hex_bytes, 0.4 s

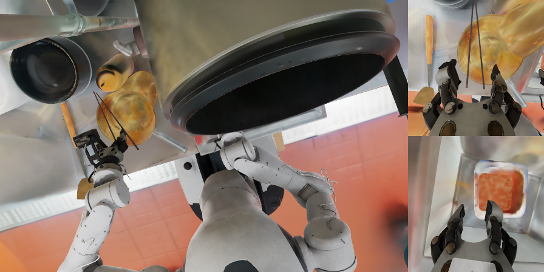R 75 1079 -272, -21 78 59, 86 -14 49, 48. L -293 914 -357, -17 91 38, 91 0 41, 71. Camera 1059, 1 93 -37, 100 -1 0

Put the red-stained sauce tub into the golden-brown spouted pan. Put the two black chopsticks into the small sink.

7F9806A9B8008008009AA7F0800A6C7F97DD8326C1
